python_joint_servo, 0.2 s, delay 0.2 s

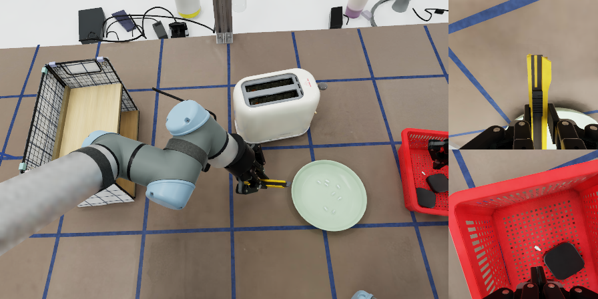R joints 53 -86 123 -129 -89 -16, 445 -530 85, 0 0 -100, -36 -93 0, 3. L joints -114 -110 -113 -45 58 -95, 415 -85 85, -16 -48 -87, 95 -32 0, 20. Camera 173 -23 799, 43 4 -90, -2 -100 -6
right.servo_j([0.932, -1.495, 2.142, -2.257, -1.560, -0.278])
right.gripper.move(0.003)
left.servo_j([-1.988, -1.914, -1.968, -0.783, 1.020, -1.656])
left.gripper.move(0.020)

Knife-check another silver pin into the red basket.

right.servo_j([0.936, -1.448, 2.175, -2.336, -1.560, -0.297])
right.gripper.move(0.017)
left.gripper.move(0.000)
